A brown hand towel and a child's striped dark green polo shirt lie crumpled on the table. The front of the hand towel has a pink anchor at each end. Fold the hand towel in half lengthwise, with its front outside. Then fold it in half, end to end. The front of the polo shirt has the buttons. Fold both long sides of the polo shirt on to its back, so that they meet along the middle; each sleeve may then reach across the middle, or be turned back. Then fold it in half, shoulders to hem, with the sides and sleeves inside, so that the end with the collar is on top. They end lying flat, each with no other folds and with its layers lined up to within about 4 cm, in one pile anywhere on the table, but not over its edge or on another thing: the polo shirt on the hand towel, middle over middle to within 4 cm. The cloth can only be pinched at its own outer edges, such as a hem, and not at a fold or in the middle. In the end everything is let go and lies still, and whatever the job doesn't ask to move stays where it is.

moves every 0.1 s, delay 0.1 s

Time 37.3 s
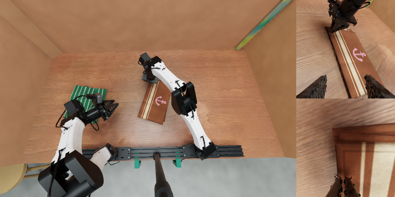C570 R504691351493599510595509469000 L457652301575531558565450443043

R501502501
R501502501
R501502500
R501502500
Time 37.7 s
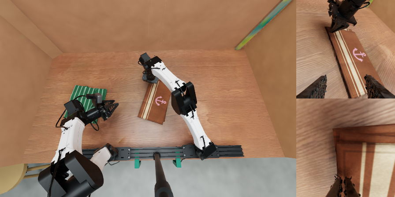C570 R504691351493599510595509469000 L457652301575531558565450443043

R501502500
R501502499
hold
R501502499
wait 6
R500495499499500500521
R500490500499500500521
R499485501500500500534
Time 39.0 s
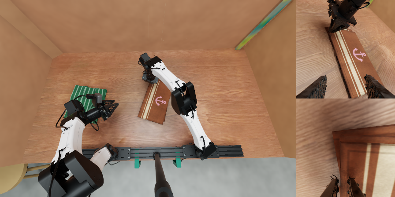C570 R504691351494599510595509469013 L457652301575531558565450443043

R498481502501500501522
R497482504502500501510
R496483506503500502500
R494483509505500503500
